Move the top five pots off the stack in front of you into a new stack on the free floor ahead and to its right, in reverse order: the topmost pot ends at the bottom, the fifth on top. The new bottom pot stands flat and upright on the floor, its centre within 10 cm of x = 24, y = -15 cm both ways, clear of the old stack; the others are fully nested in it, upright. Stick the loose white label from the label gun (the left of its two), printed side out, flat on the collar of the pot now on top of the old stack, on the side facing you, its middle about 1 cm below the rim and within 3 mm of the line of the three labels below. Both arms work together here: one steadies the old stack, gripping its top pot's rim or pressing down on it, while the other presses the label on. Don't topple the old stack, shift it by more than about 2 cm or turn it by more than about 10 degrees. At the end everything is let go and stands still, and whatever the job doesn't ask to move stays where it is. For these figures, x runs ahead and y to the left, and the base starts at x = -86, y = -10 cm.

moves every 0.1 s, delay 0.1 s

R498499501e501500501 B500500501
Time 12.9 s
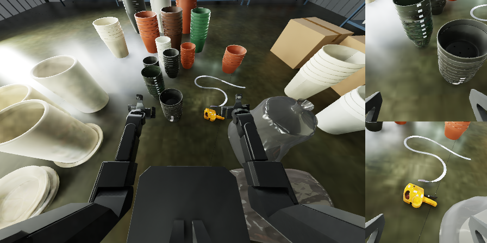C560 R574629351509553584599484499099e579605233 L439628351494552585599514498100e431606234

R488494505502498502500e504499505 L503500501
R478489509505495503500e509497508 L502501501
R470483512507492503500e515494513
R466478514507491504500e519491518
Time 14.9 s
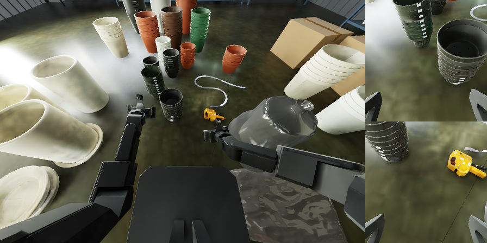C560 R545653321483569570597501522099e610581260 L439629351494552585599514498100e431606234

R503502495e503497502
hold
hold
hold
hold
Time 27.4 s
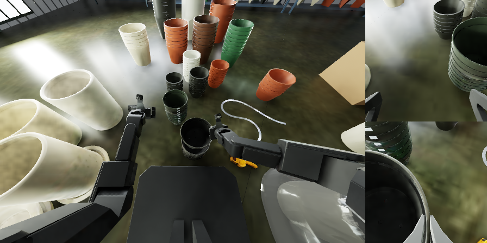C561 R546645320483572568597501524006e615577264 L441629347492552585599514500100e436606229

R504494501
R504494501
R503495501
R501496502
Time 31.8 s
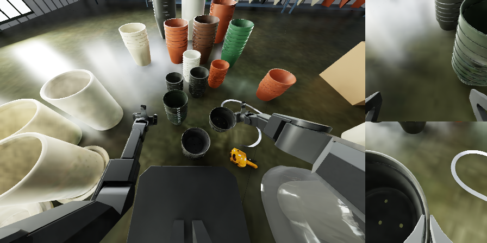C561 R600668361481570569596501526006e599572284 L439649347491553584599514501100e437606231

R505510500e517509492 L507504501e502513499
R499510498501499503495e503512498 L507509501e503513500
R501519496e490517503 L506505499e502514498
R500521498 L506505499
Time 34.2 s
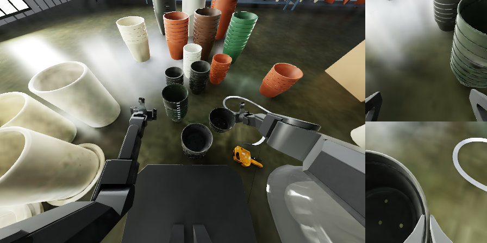C559 R599668365485571569597499523006e592571289 L441633354494552585599514499100e434604236

R504512497 L501499496
R504511497 L501500496
R504511497 L501502498
R504511497 L500511497
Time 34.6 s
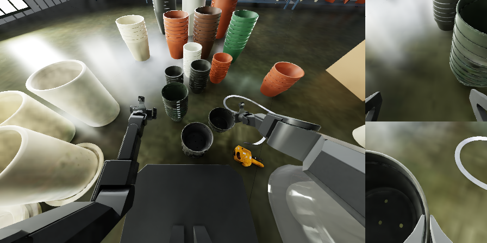C560 R600668366485571569597499523006e592572291 L442631356494552585599514498100e434605238

R504512497 L500512497
R504511497 L500500497
R504511497 L500500497
R505511498 L500501499
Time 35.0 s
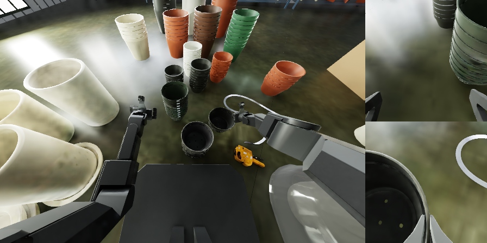C560 R598671364484571569597499523006e591575288 L441633352494553585599514499100e433608235

R505510498 L499509497
R505512498e508511497 L498512497
R503511499e508511497 L498499497
R500511499 L498500497
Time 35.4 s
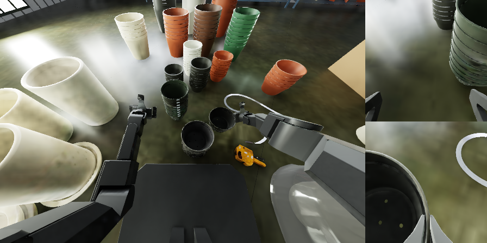C560 R598669365483571569597499524006e592573288 L441629352493553585599514499100e434606234

R498513498 L498502499
R497514498 L496510498
R498514498 L496511498
R498512499 L496509498
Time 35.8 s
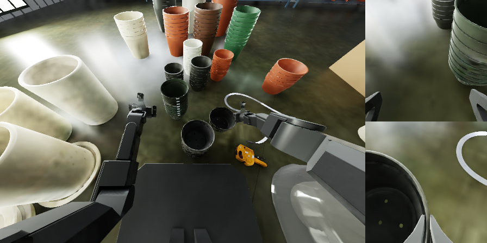C560 R597664362484571569597500523006e590568286 L439623352495552585599514498100e430602234

R499509500 L496507498
R502511500e487509505 L496495497
R495507504 L496497497
R494508505 L496499500
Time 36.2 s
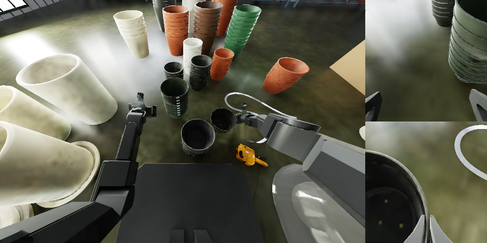C560 R601670358485571568597499522006e590573284 L441625348494553584599514498100e433606231

R493508505 L494508499
R494510505 L494510499
R494509505 L494499498
R493509505 L494499498
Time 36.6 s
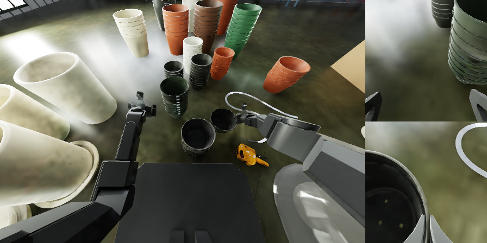C559 R600669361486571569598499521006e588573287 L440624354496553585599514496100e430606237

R494509505 L495500499
R494509504e501510500 L495507499
R495510503e502510500 L495509499
R493509503 L495500499
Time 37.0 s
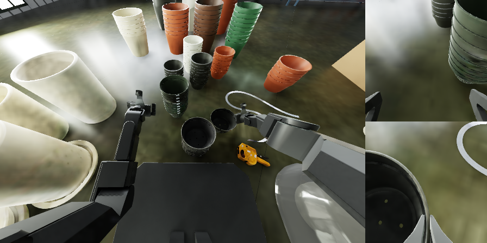C560 R599668362486572568598499522006e588571288 L440620353495553585599514498100e430604236

R495510502 L495500499
R497510501 L495500501
R497510501 L495505500
R497509501 L495501500
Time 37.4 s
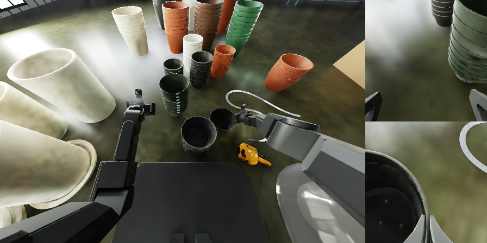C560 R600672362485572568598499522006e590575287 L442622352495553585599514497100e432608235

R497510501 L495502500
R498510501 L495496501
R499510501 L494499501
R499510501 L495501502
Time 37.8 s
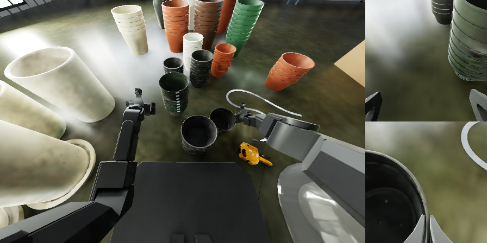C560 R602671361485571568597499522006e593575286 L444620350495554584599514497100e435607234

R500510501 L495501501
R500510501 L495503500
R500510501 L495499501
R500509501 L495501501
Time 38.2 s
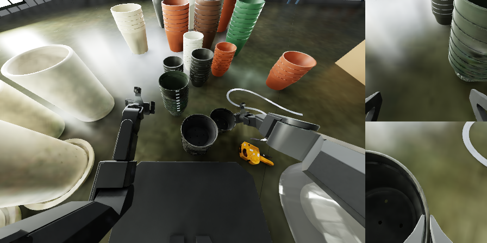C560 R598670362484571568597499523006e589574287 L441617350494554584599514498100e432606234

R500510501 L495500501
R501510501 L495500501
R501510501e505510498 L495499501
R501510501e505510498 L495499501
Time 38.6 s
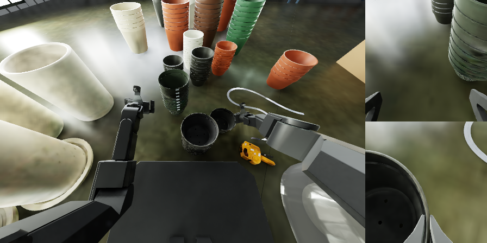C559 R599668365485571568597499522006e590571290 L442613354495553584599514497100e431604239

R500511500 L495501501
R507512498 L495501501
R508509498 L495500501
R507507497500501499537 L495499501
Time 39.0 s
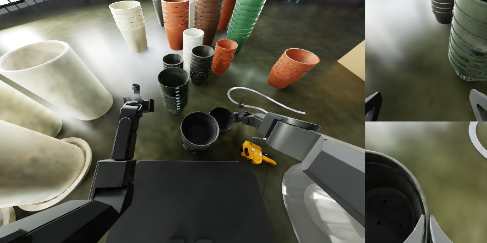C560 R594671363482570569597501524006e587575287 L438615351494553584599514498100e429607235

R510506497499502498537 L495498500
R499505498499500499528 L495498500
R496504500500500500508 L495497500
R496504499 L495497500
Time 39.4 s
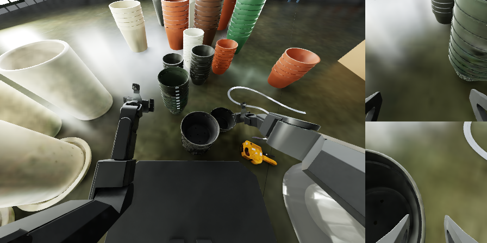C560 R597670362484570569597500523041e587575287 L438614351494553584599514498100e429607235

R496504499 L495496500
R497504499 L496498500
R497504499
R498503500
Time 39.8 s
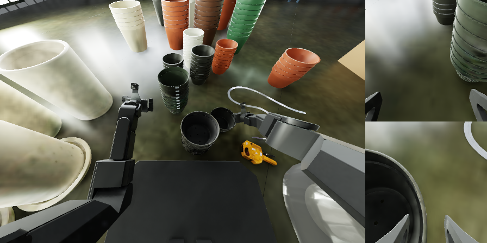C560 R596671362484570569597500522041e587575287 L437613351494552585599514498100e428607235

R501502499
R502502499
hold
hold
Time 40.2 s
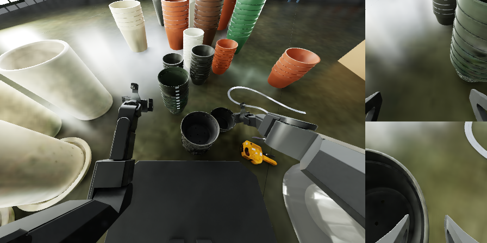C560 R596671362485570569598500522041e586575287 L437613351494552585599514498100e428607235

hold
hold
hold
hold
hold
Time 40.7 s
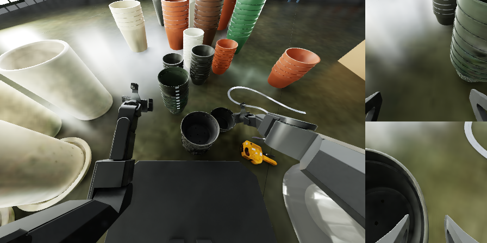C560 R596671362485571569598500522041e586575287 L437613351494552585599514498100e428607235

hold
R500500501e503500500
R501497504e510498497
R502491507501499499500e521495494
R503479515504504504500e530491491
R501480505502496500500e538486488
R510479497501497498500e543483486
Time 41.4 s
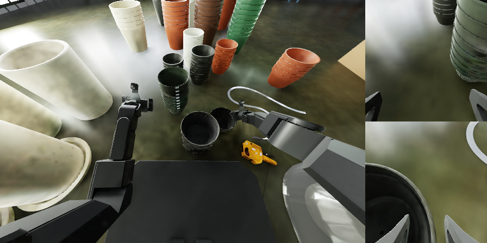C560 R594667366484569570598500522041e591573285 L437613351494552585599514499100e428607235

R506481491e542483484
R495482489498497501500e536485485
R490486488498497502500e527488487
R492491490499497502500e518492491
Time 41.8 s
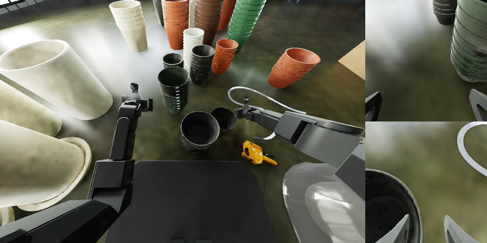C560 R596660365486570570598498522041e604568281 L437613351494552585599514498100e428607235

R499497491e511496494
R506500494
R509501494
R510501494
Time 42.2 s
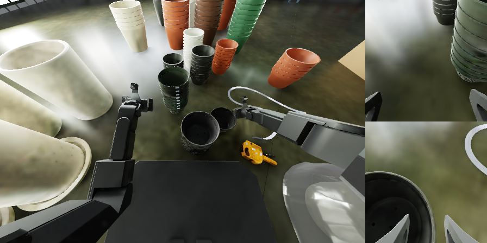C560 R593658364482570569597500524041e606567280 L437613351494552585599514498100e428607235

R510501494
R508501495
R503501497
hold
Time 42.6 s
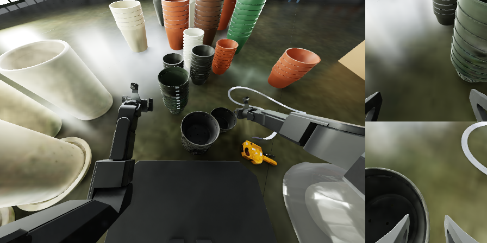C560 R595658363484571569597500523041e608566279 L437613351494552585599514498100e428607235

hold
R489483490
R479466481
R465453477502497503500
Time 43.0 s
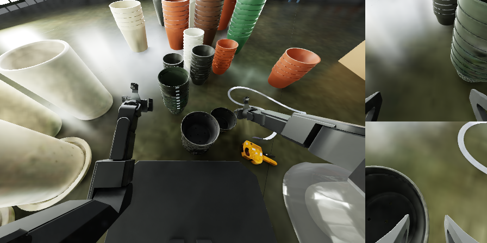C560 R595656360488572568598497521041e611564276 L437613351494552585599514499100e428607235

R458452480502497504500
R451452481502495505500
R453452480502496504500
R462452479502497503500
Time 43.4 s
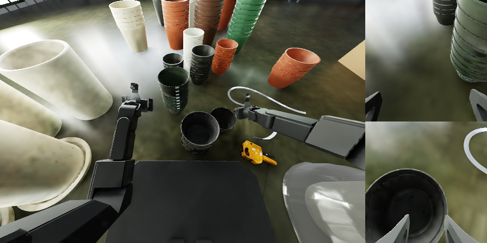C560 R583640350487572568598498521041e622557268 L437613351494552585599514498100e428607235

R463450480502497503500
R462453479503498502500
R458455478503497502500
R458465479502496503500
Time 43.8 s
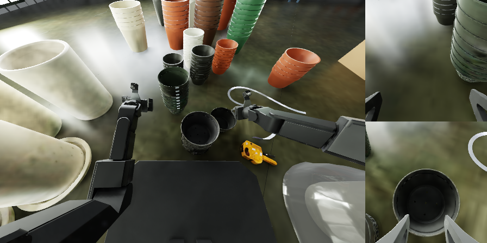C560 R572625340487573567598499521041e627552264 L437613351494552585599514498100e428607235

R463473482503497502500
R469480482502498501500
R463488479501497502500
R460492478502497502500
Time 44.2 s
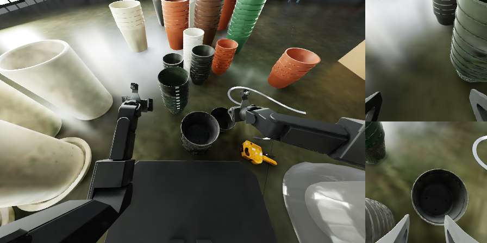C560 R563616332488572568598498520041e626553265 L437613351494552585599514498100e428607235

R456496479501496503500
R466500483499496503500
R474499488500497502500
R480498491
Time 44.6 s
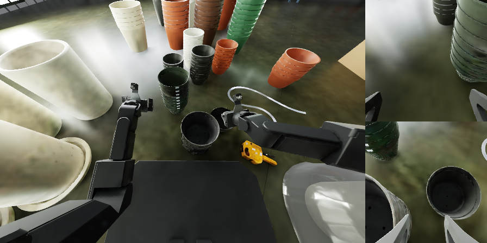C560 R553615325486571569598498522041e623557267 L437613351494552585599514498100e428607235

R474499489501498503500
R475499491501497503500
R480499493
R485498496
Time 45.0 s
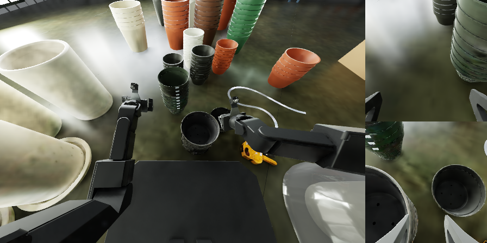C560 R548615321485571569598499522041e620560269 L437613351494552585599514498100e428607235

R484498496
R483498495
R483499495
R483499495
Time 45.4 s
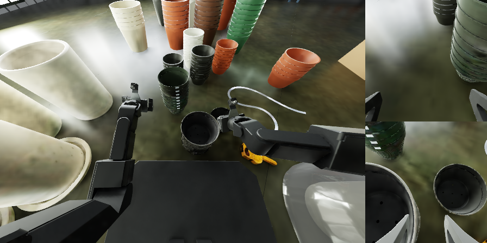C560 R546615319486571569598498522041e619561270 L437613351494552585599514498100e428607235

R487498498
R488498499
R490498501
R491498501
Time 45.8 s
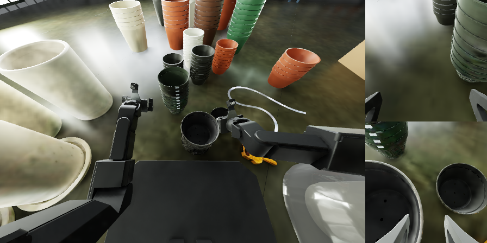C560 R544615318485571569597499522041e617562271 L437613351494552585599514498100e428607235

R491498501
R491498501
R493498501
R496499501
hold
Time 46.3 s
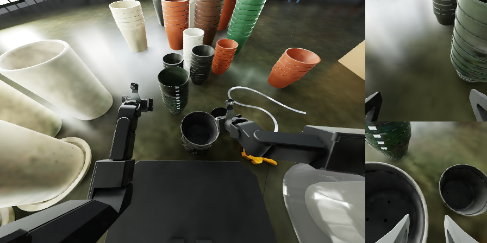C560 R542615318484571569597500523041e616563271 L437613351494552585599514498100e428607235

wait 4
R498511506
R496522512
R500531510499502499500
R506530507499503498500
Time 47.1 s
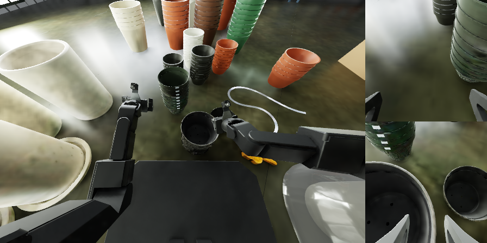C560 R539619320481570569597500525041e615565271 L437613351494552585599514498100e428607235

R508520503498503498500
R507510503499503499500
R504502504500502500460
R504503502499501500460
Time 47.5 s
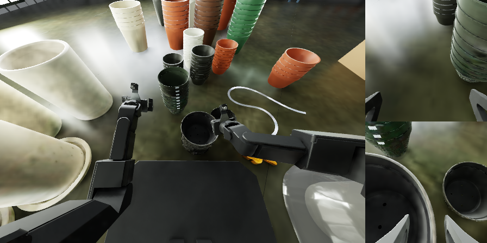C560 R540625321483570569597500524034e613568270 L437613351494552585599514498100e428607235

R504503502499501499474
R504503502499501499494
R503503502500501499494
R504503502500501499494
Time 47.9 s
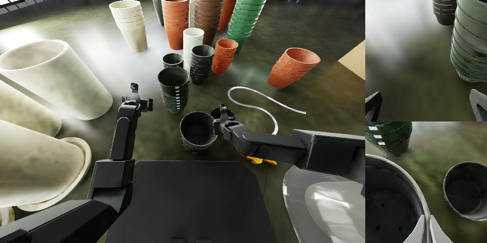C560 R540625321483570569597500524006e613568270 L437613351494552585599514498100e428607235

R503493502
R504483503
R503463503
R499445503
R497434503504498502494
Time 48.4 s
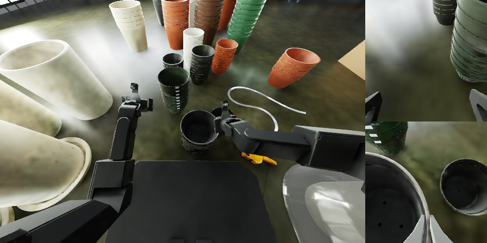C560 R541619321486574566598499521006e614565273 L437613351494552585599514498100e428607235

R499436501504498502495
R499460498503497501495
R500481497503497501495
R504495496
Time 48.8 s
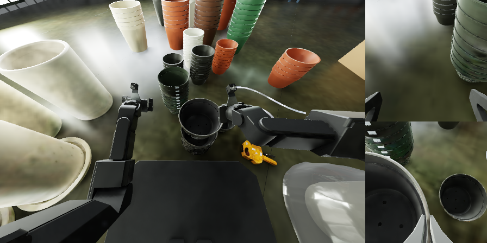C560 R539601323484571568597501522006e615556279 L437613351494552585599514498100e428607235

R505497496
R504496496
R503496497
R503497498
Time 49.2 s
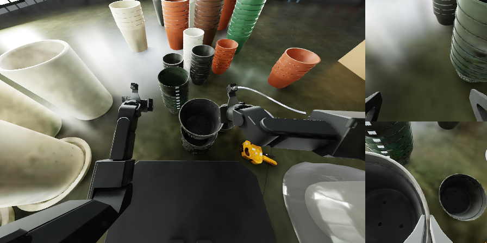C560 R540601322484571568597500523006e615555278 L437613351494552585599514498100e428607235

R502497499
R500498499
hold
hold
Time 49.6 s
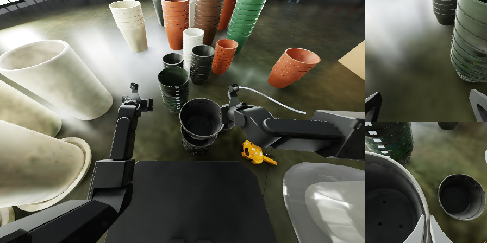C560 R541600322484571569597500523006e617555277 L437613351494552585599514498100e428607235

hold
R513500509
R524500518
R540500528501505498495
R532501524501506498495
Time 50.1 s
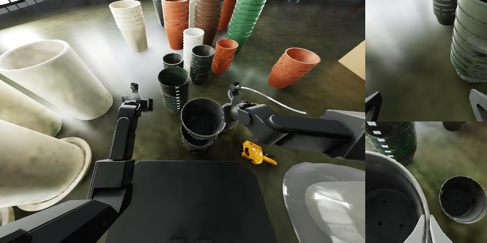C560 R546600326481570568597500526006e621552273 L437613351494552585599514498100e428607235

R527501521500504499495
R526501523
R539500530501504499495
R534501524501505498495
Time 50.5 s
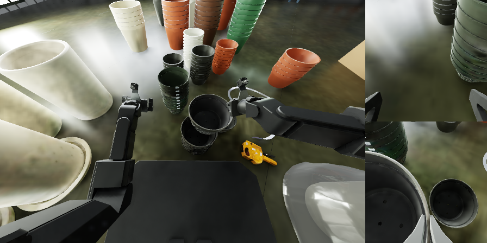C560 R553600331480571567596501527006e626548269 L437613351494552585599514498100e428607235

R531500523501505499495
R527498525
R538496531501504499495
R535496525501505498495
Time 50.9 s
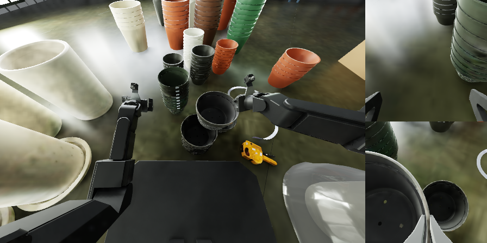C560 R562602338480572567596501527006e629544265 L437613351494552585599514498100e428607235

R533495525502504499495
R530497525
R540496531501505499495
R535495526501506498495
